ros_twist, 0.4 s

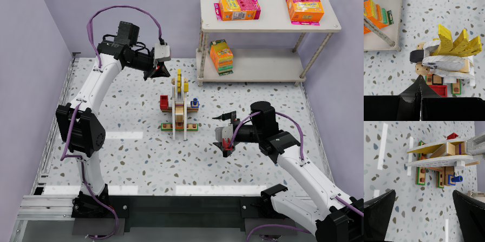R 230 -105 187, 25 87 -42, 81 5 59, 85. L 417 65 261, 11 -87 -49, -99 -3 -16, 0. Camera -170 15 961, 49 0 -87, 0 -100 1

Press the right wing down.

right_twist: {linear: {x: 0.000, y: 0.000, z: 0.000}, angular: {x: 0.00, y: 0.00, z: 0.00}}
right_gripper: {position: 0.087}
left_twist: {linear: {x: -0.015, y: 0.072, z: -0.023}, angular: {x: -0.12, y: -0.71, z: -0.17}}
left_gripper: {position: 0.000}
